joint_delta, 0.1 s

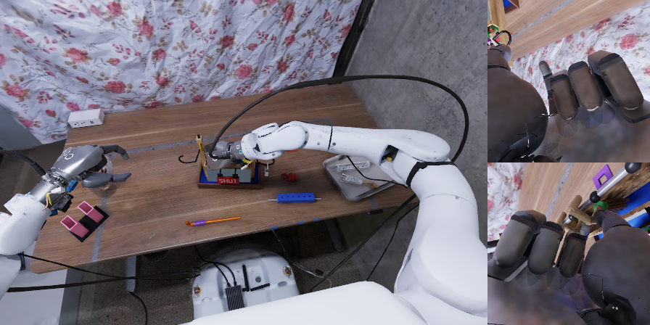R joints 17 -46 -88 -108 -67 26 21, 555 25 151, 62 -11 -78, -24 -97 -5, 7, tips -40 -147 232, -41 -164 235, -20 -140 138, -1 -141 133, 16 -150 128. L joints 93 60 -38 -118 10 -17 -18, 480 302 299, 27 -36 -89, 96 10 25, 41, tips -88 137 214, -87 191 219, -43 153 124, -25 150 119, -9 162 112. Camera 41 38 878, 56 -10 -83, -18 -98 0

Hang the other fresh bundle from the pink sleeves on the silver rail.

R498501499502499499500493t500500500i500500500m500500500r500500500 L500500500500500500500502t500500500i500500500
